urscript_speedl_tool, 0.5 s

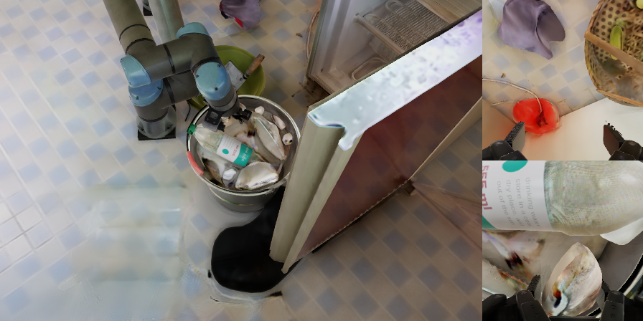R -24 1047 670, 12 95 29, -89 -2 45, 63. L 17 896 1521, 50 87 2, -8 2 100, 87. Camera 1339, 0 90 44, 100 0 0

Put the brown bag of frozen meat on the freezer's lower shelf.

speedl(in_tool([-0.125, -0.072, -0.122, 0.00, 0.00, 0.00]), a=5) # right
rq_move(191) # right
speedl(in_tool([0.000, 0.000, 0.000, 0.00, 0.00, 0.00]), a=5) # left
rq_move(1) # left
